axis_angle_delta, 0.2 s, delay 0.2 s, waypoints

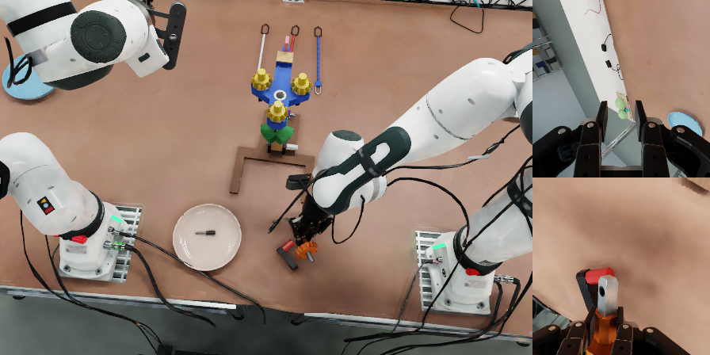R -5 -75 64, -51 18 -84, 31 -87 -38, 25. L 350 322 502, 75 13 -65, -66 23 -72, 32. Camera -283 21 1153, 39 2 -92, 8 -100 1

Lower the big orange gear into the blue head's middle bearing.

right position: -0.2 0.1 0.2; rotation: -0.12 -0.29 -0.95 0.7; gripper: 0.0
left position: 0.0 0.0 0.0; rotation: -0.55 0.04 0.83 0.3; gripper: 3.2
